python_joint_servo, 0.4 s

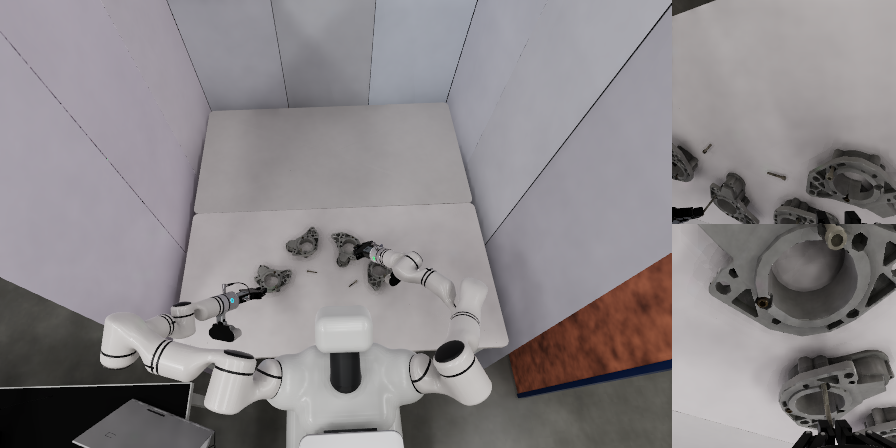R joints 45 99 -135 -60 -123 -25 2, 501 -71 85, 53 42 -73, -62 78 0, 8. L joints -21 -47 160 96 164 -13 274, 326 270 143, 47 -48 -74, 26 88 -40, 19. Camera -110 17 1386, 48 -1 -88, -3 -100 -1
right.servo_j([0.792, 1.721, -2.352, -1.046, -2.146, -0.436, 0.037])
right.gripper.move(0.008)
left.servo_j([-0.362, -0.821, 2.793, 1.683, 2.862, -0.232, 4.775])
left.gripper.move(0.019)

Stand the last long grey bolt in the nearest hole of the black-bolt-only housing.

right.servo_j([0.793, 1.728, -2.357, -1.031, -2.135, -0.425, 0.026])
right.gripper.move(0.000)
left.gripper.move(0.020)
